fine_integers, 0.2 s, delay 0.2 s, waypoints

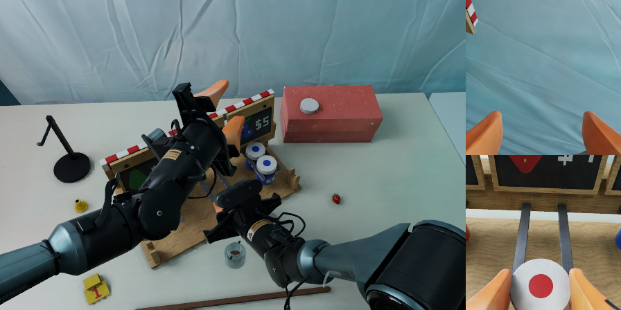R 341 -52 103, 77 40 -50, 47 -88 0, 46. L 376 -57 355, 87 -49 -4, 25 38 89, 62. Camera -13 -46 746, 59 -3 -80, -5 -100 0
34139,-5205,10287,-24532,-6069,-14223,4562,37557,-5682,35453,11749,11282,4599,6247

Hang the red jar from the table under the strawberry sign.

35357,-4862,10287,-24529,-5912,-14251,0,37498,-5707,35514,11705,11366,4613,6342
